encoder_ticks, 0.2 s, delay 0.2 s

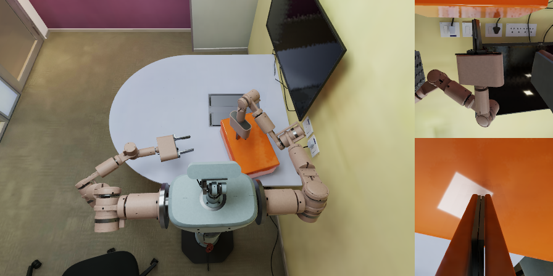R joints -28 87 49 -65 40 118 95, 472 -196 195, -6 -6 -100, -84 -54 8, 0. L joints -105 -53 143 -105 -122 26 -90, 417 102 238, 24 -97 -10, 97 24 0, 81. Camera -176 35 1413, 47 -3 -88, -3 -100 1
1733,3035,2606,1305,2505,3395,3132,0,848,1445,3672,856,658,2341,1026,81

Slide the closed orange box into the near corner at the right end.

1711,3110,2591,1266,2467,3398,3354,0,848,1445,3672,856,658,2341,1026,82
